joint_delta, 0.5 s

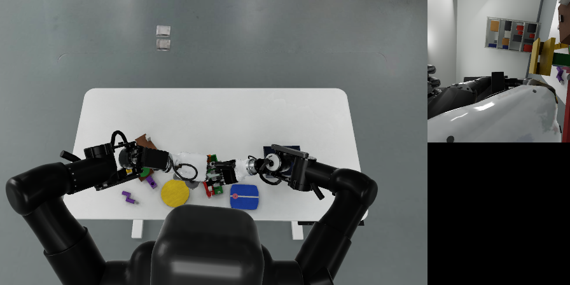R joints 83 -34 -19 90 53 3 -26, 356 10 224, 16 98 10, 12 8 -99, 15, tips -19 118 200, -20 161 220, -32 110 174, -53 115 167, -72 125 156. L joints -127 28 43 -104 87 12 -24, 295 37 283, -13 8 -99, -2 -100 -8, 14, tips 30 117 189, 33 168 199, 39 126 149, 60 131 142, 82 135 135. Camera 15 -40 1221, 40 1 -92, -2 -100 -2

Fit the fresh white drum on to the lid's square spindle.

R500500500500500500500485t500500500i500500500m500500500 L500480500498510493521486t500500500i500500500
